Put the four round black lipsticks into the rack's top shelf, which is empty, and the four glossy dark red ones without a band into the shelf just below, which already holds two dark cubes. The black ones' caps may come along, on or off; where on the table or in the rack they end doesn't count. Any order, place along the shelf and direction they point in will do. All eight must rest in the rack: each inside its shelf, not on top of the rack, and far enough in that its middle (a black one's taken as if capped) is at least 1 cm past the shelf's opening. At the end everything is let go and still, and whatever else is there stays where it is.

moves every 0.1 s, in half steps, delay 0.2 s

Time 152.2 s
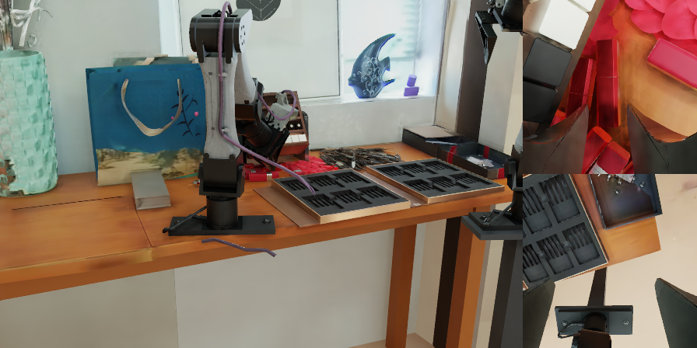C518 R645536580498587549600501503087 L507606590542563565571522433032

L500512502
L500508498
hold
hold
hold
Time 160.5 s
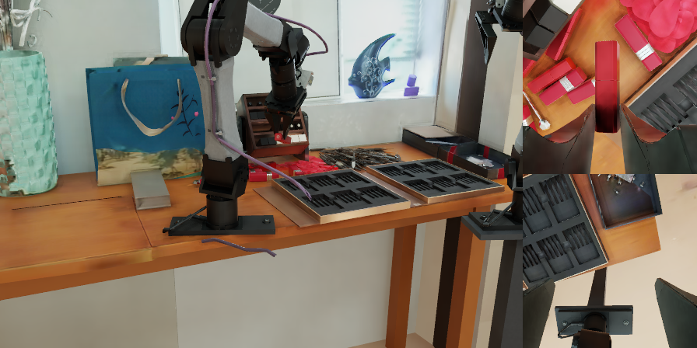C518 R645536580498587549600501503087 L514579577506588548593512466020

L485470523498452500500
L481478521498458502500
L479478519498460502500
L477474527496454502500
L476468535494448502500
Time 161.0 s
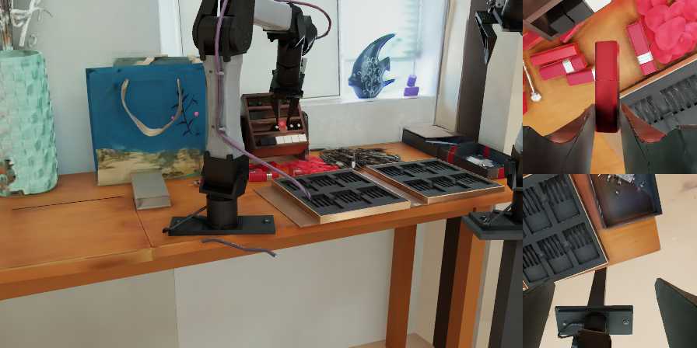C518 R645536580498587549600501503087 L514573580495590543599510490020

L478464543492444502500
L476464543492442502500
L478466543494442502500
L480468543496444504500
L486486543498458500500
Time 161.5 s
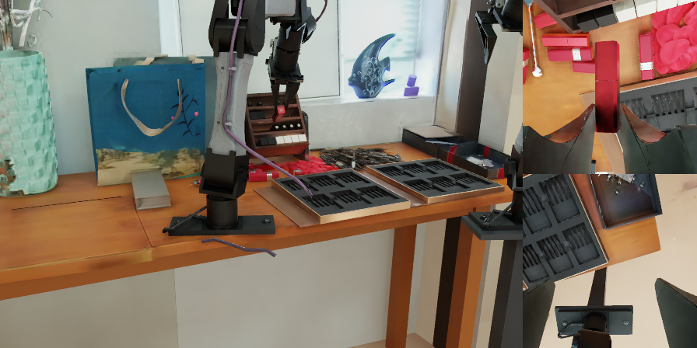C518 R645536580498587549600501503087 L512567586485594531598511516020

L490500543502470498500
L490510533500480496500
L493508518498488498500
L495506512498494498500
L495506512500496500500
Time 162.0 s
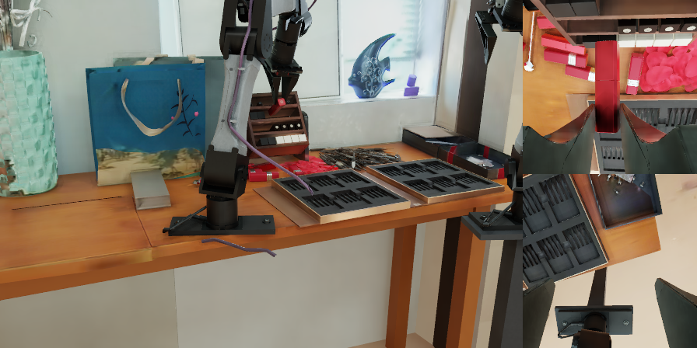C518 R645536580498587549600501503087 L511565595482595527593508535020

L493506514502498502500
L493506518504500502500
L493506520
L491508516502502504500
L491508512
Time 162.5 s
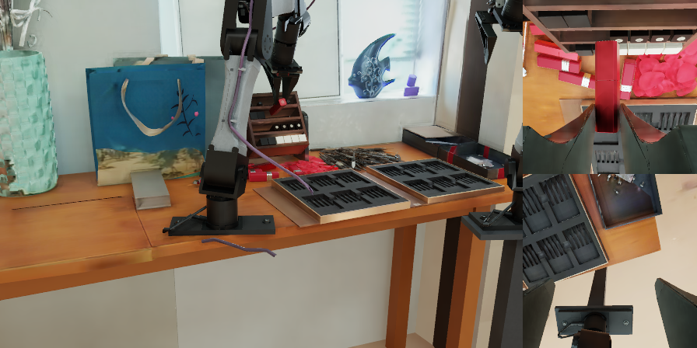C518 R645536580498587549600501503087 L512565597484595528593505536020

L490506506
L490506502
L490506504
L490506504
L490506502
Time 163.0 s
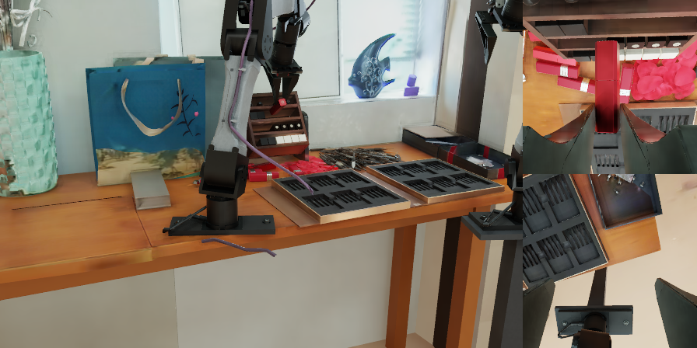C518 R645536580498587549600501503087 L512565599484594529594505534020

L490506504
L490504504
L490506502
L490504504
L490504502
L490504504
L490504504
L490504502
L490504502
L490504502
L490504502
L490504502
L490504502
L492504502
L494504502
L494502502
L494500502
L494500500
L496500500
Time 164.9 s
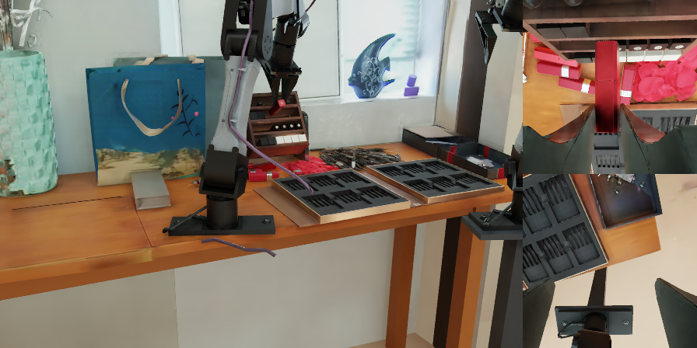C518 R645536580498587549600501503087 L512566599484594529594506535020

L496498500
L492498504500498502508
L488498509
L487498513500500500500
L487498513
L491500512
L494504510
L498506506
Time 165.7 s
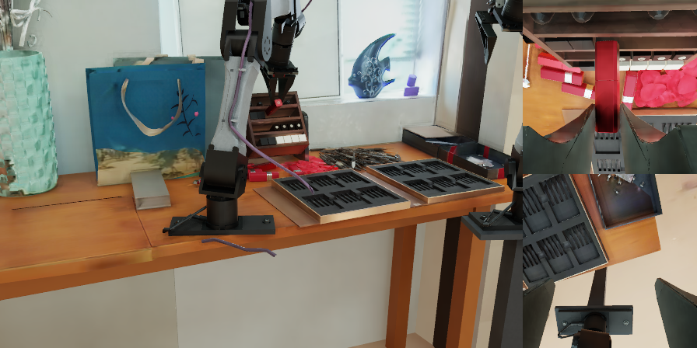C518 R645536580498587549600501503087 L509566602483594529593506535020

L498506510
L501506512
L501506512
L501504512
L501504514
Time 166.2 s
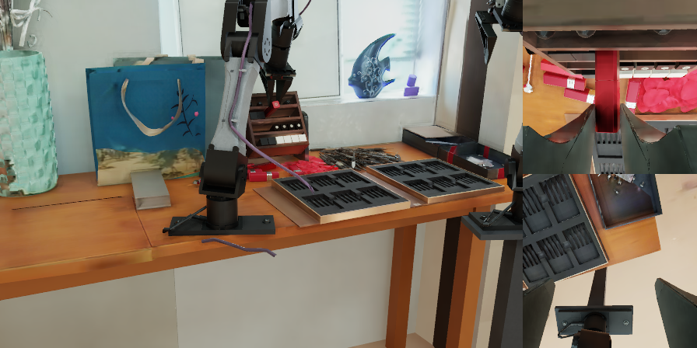C518 R645536580498587549600501503087 L508568603482594528593507535020

L501504514
L501506514
L501506514
L501504512
L501506512
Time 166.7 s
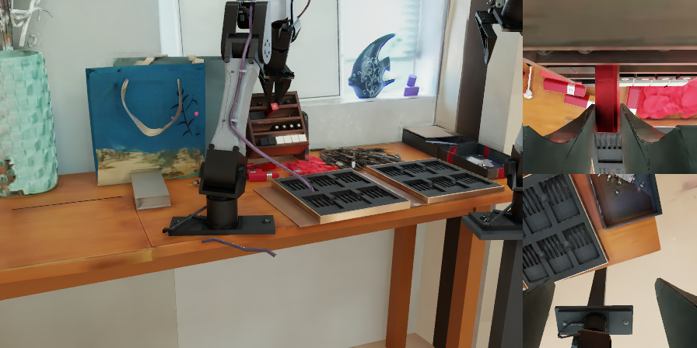C518 R645536580498587549600501503087 L507570606482594528593507535020

L501506514
L501506512
L501506512
L501506514
L501504512
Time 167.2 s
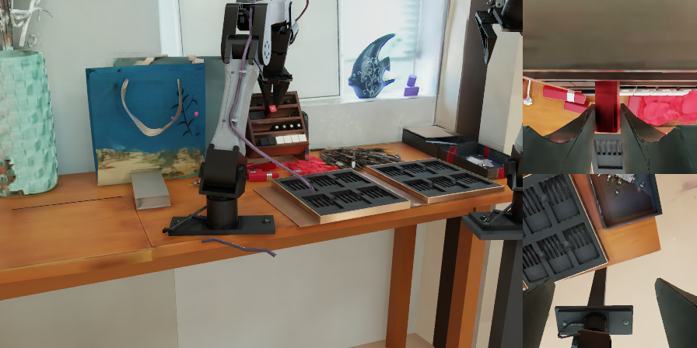C518 R645536580498587549600501503087 L506571608482594528593507535020

L501506514
L501506514
L501506514
L502502508
L504500504
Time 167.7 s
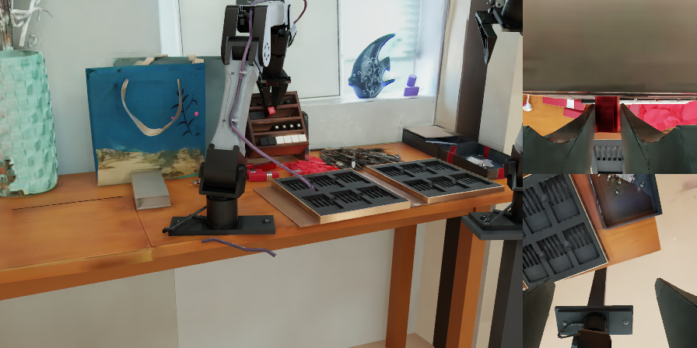C518 R645536580498587549600501503087 L505573610482594528593507535020

L506496504502500498514
L506496502500500498511
L504498502500500498506
L504500500
L504502498
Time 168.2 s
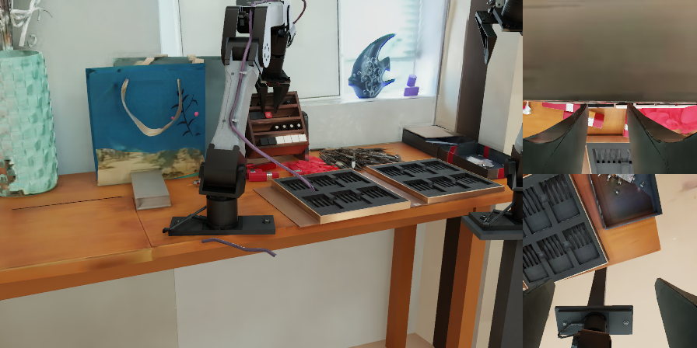C518 R645536580498587549600501503087 L505573611483594529593506535032

L504502498
L504500496
L504500496
L504500496
L504500496
L504500496
L504500496
L504500496
L504500496
L504500496
L504500496
L502500498
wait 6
L503488472496498502500
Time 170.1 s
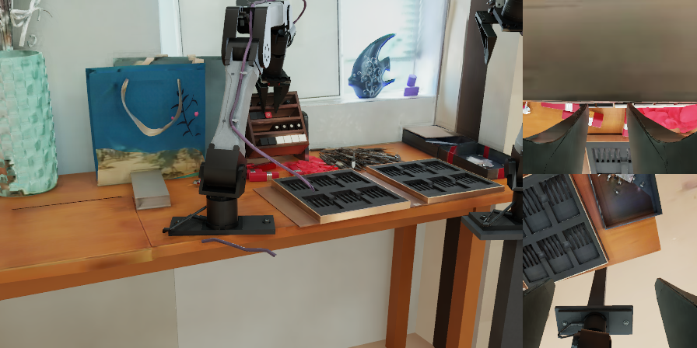C518 R645536580498587549600501503087 L506573611483594528594506535031

L505476444494496506500
L505474446496496508500
L497474434516504507510
L486478425536512504510
L470488413540514506521
L460498412538516508515
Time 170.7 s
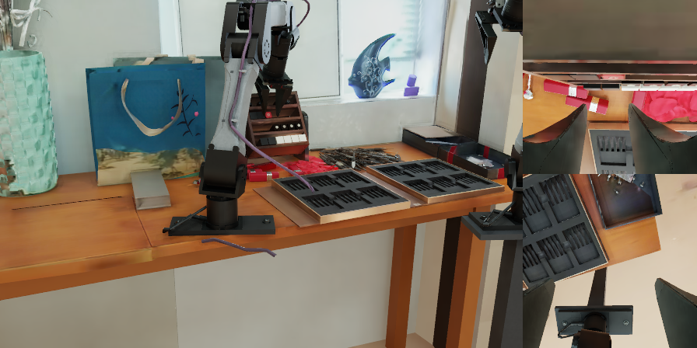C518 R645536580498587549600501503087 L506574602483594530594506534041

L456520420531514511509
L450542428525512513515
L445548439525510513514
L439552443527510513508
L445558445526512509519
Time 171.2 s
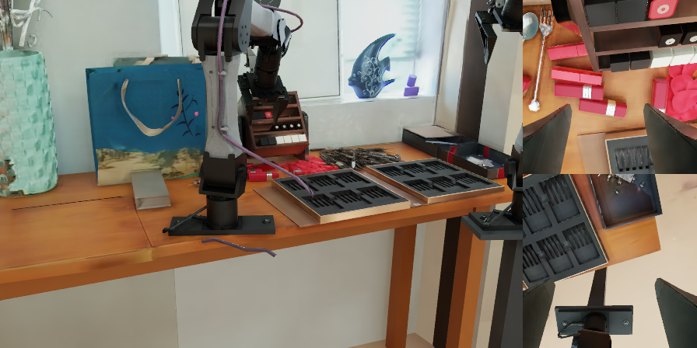C518 R645536580498587549600501503087 L500578588486583555596498527069

L447566446526516507518
L460562454520516505511
L470564465512516505500
L479560481510514506500
L485548485506512506500
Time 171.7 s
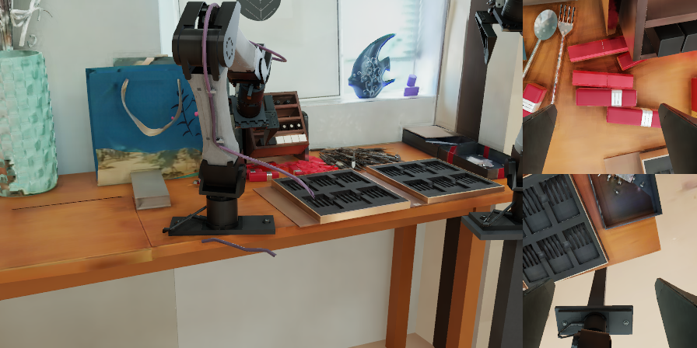C518 R645536580498587549600501503087 L491589581489570570598495520086

L492532496502510504500
L499518512502506502500
L501518518
L503516514
L501504518
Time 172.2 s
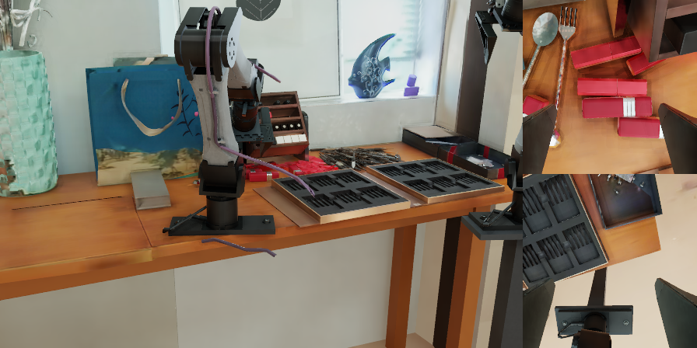C518 R645536580498587549600501503087 L489596582490569572599497516086

L501496518
L501494520
L503494522506502500500
L501498522
L501494518
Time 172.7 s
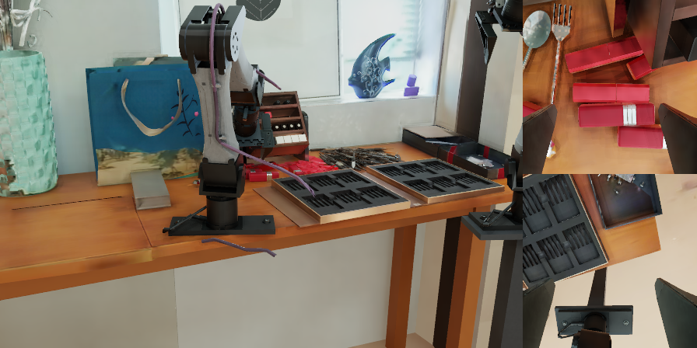C518 R645536580498587549600501503087 L490599584490570571599497516086

L501490512
L501486512506502500500
L501486512506502500500
L500486510506502500500
L500488508
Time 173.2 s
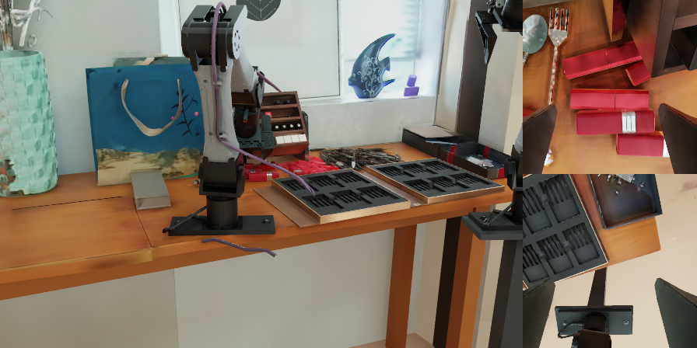C518 R645536580498587549600501503087 L490600586491570571599498516086

L500488508
L500488508
L500488508
L500488508
L500488508
L500490504
L500492504
L500492504
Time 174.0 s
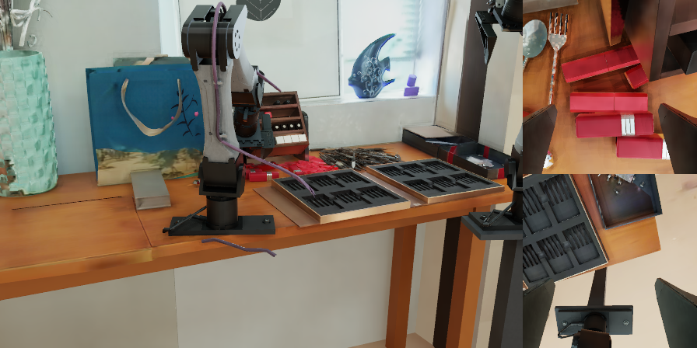C518 R645536580498587549600501503087 L490600586491570571599498515086

L500492504
L500492502
L500492502
L500492502
L500492502
L500492502
L500492502
L500494502
L500496502
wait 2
L500504502498500500500
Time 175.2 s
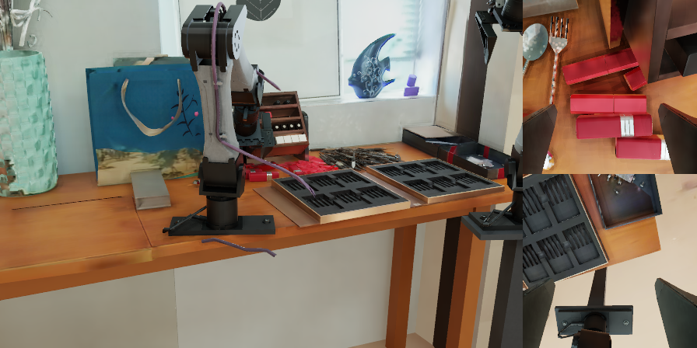C518 R645536580498587549600501503087 L490599587491569572599497515086

L500510504496500500500
L500512502
L500520500492500502500
L500524500490500502500
L500526502490500502500
L500528500490500502500
L498532500488500503500
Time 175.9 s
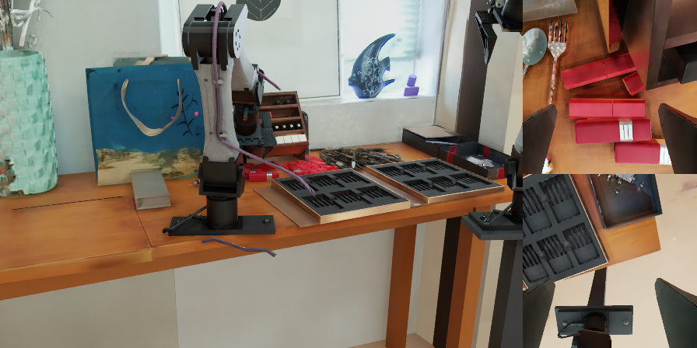C518 R645536580498587549600501503087 L490599588491569571599497515086

L498532502488500503500
L498530502488500503500
L498530500490500502500
L498530500490498502500
L498532500488498503500
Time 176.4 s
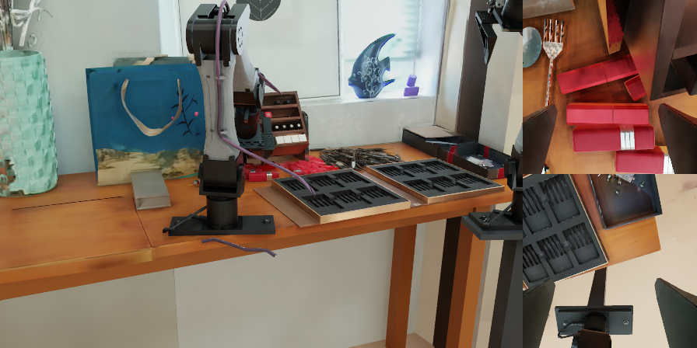C518 R645536580498587549600501503087 L490603589490572568599499515086

L498524500492498500500
L500516498
L500512496
L500512496
L500514494
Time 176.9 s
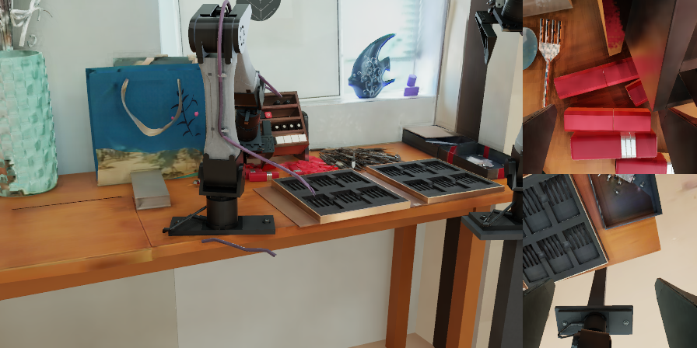C518 R645536580498587549600501503087 L490604590490574567599500515086

L500514494
L500514494
L500514494
L500514494
L500514494
L500514494
L500510494
L500506496
L500506496
L500506496
L500506496
L500506496
L500506496
L500506496
L500504496
L500502496
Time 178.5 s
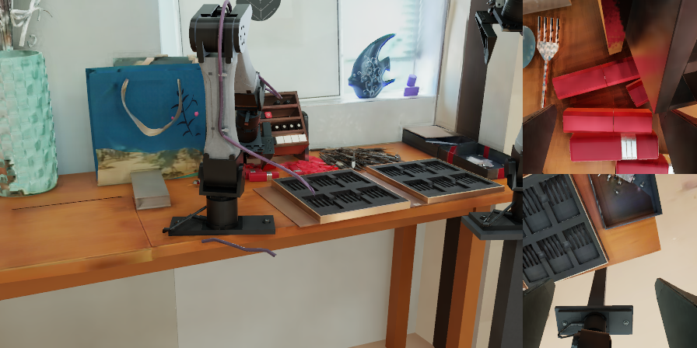C518 R645536580498587549600501503087 L490606590490575566599500515086

L500502496
L500502498
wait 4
L498500498500500500474
L496498502500498502474
L496498502500498502484
L498498502500500502488
L498498500500500500488
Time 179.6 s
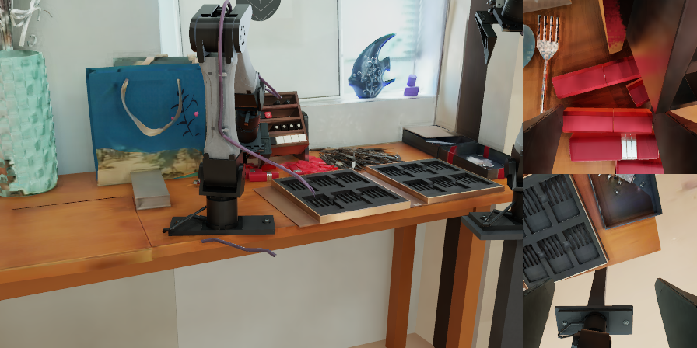C518 R645536580498587549600501503087 L490606590490575565599500516073

L498498500502500500488
L500482504506500500490
L500464508512500499490
L500466508512500499490
L500468508512500499490
L500472496504500500490
L497468486498500502490
L498452490
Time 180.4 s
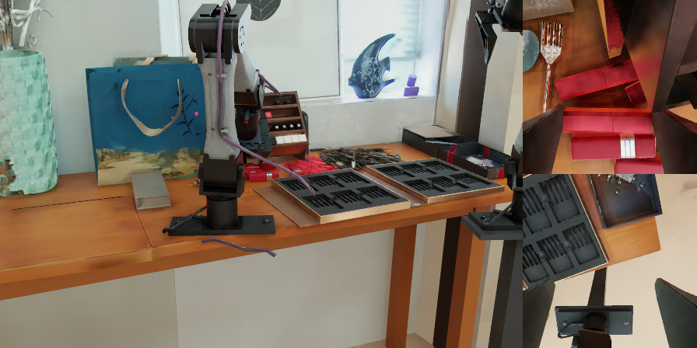C518 R645536580498587549600501503087 L489604589490574566599500516073

L500440504508500500490
L504434500512496499490
L503436488510492500490
L498456462508486502490
L495474444506482502490
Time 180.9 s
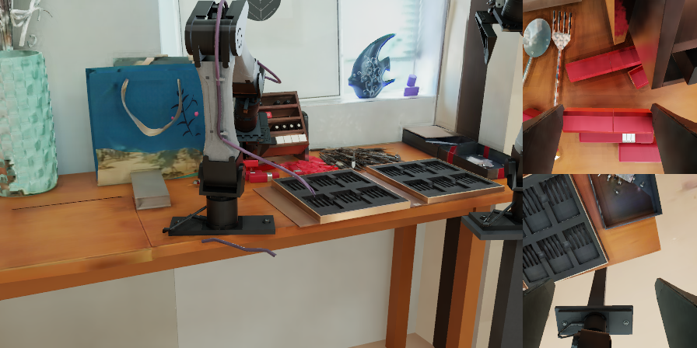C518 R645536580498587549600501503087 L489597585489577563599500517073

L491490444504484502490
L485508435504472502490
L483512433506460500490
L478510427510450500490
L473506431514444499490
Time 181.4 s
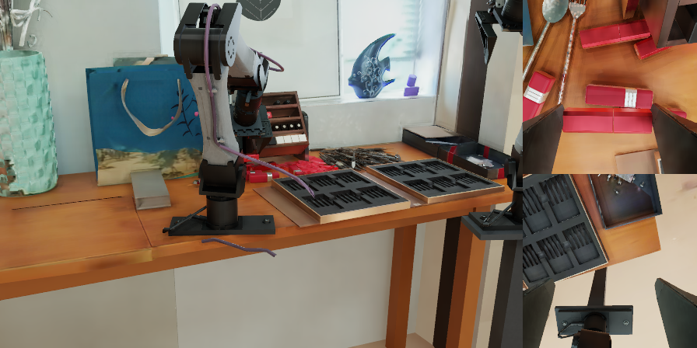C518 R645536580498587549600501503087 L489593575483575563596499528073

L465510434516440499490
L459514434518438499490
L451528438520442499490
L449536446522446499490
L456532460516460501490
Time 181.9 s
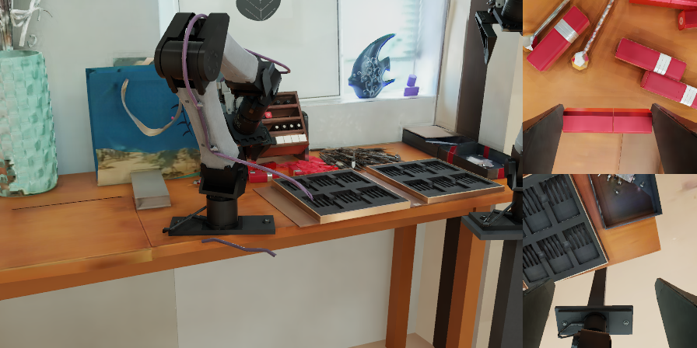C518 R645536580498587549600501503087 L485595562465573559582494557073

L475522489510472500490
L491516512504484500490
L499516522500490500490
L499508520500494500490
L499504516500496502490
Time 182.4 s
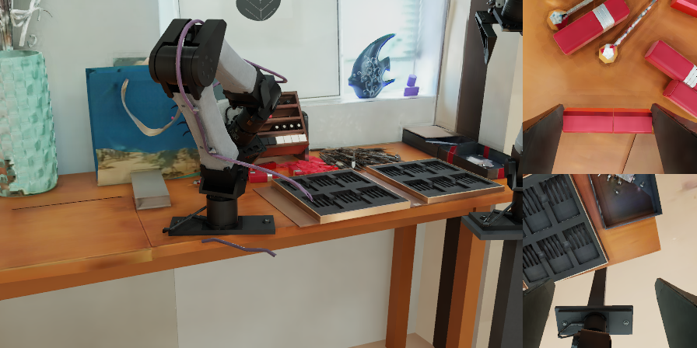C518 R645536580498587549600501503087 L482601560457572554572491569073

L501504514498498502490
L500510508494498504490
L498510508494498504490
L498502508
L498502508498498504490
